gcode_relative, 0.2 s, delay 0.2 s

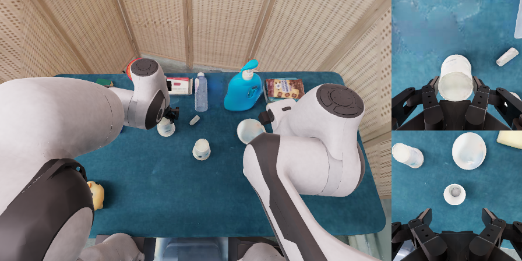R 330 -220 241, 1 0 -100, 33 -94 0, 85. L 487 139 89, 0 0 -100, 8 -100 0, 55. Camera 153 -11 849, 37 2 -93, 6 -100 0

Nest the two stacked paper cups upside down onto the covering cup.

T2 G91 G1 X-0.1 Y-0.2 Z-3.8 A0.0 B0.0 C0.0 S55.5
